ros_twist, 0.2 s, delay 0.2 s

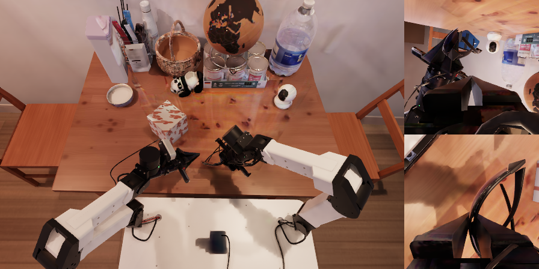R 205 -17 100, 15 37 -92, 66 66 37, 7. L 198 81 166, 46 -85 -27, 86 50 -11, 0. Camera -138 40 942, 48 3 -88, 4 -100 -1

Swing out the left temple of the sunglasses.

right_twist: {linear: {x: 0.040, y: -0.086, z: 0.063}, angular: {x: 0.49, y: -0.32, z: 0.42}}
right_gripper: {position: 0.000}
left_twist: {linear: {x: 0.062, y: -0.130, z: -0.012}, angular: {x: -0.27, y: -0.13, z: -0.57}}
left_gripper: {position: 0.000}
